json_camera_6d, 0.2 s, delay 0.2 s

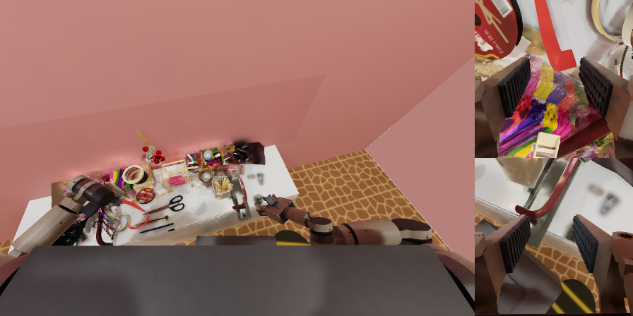R 105 198 719, -37 7 92, 76 -55 35, 40. L -575 213 810, -17 41 90, -62 66 -42, 45. Base. Head 0 58. Camera 878, 0 -53 -85
{"right": {"position": [0.105, 0.198, 0.719], "rotation": [-0.527, -0.836, -0.154, 0.763, -0.545, 0.348], "gripper": 0.040}, "left": {"position": [-0.575, 0.213, 0.810], "rotation": [0.762, 0.632, -0.141, -0.624, 0.658, -0.422], "gripper": 0.045}, "base": [0.000, 0.000, 0.000], "head": [0.000, 1.011]}

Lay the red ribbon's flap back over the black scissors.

{"right": {"position": [0.105, 0.198, 0.719], "rotation": [-0.528, -0.835, -0.154, 0.762, -0.546, 0.348], "gripper": 0.040}, "left": {"position": [-0.573, 0.211, 0.810], "rotation": [0.766, 0.627, -0.145, -0.621, 0.662, -0.420], "gripper": 0.033}, "base": [0.000, 0.000, 0.000], "head": [0.000, 1.011]}
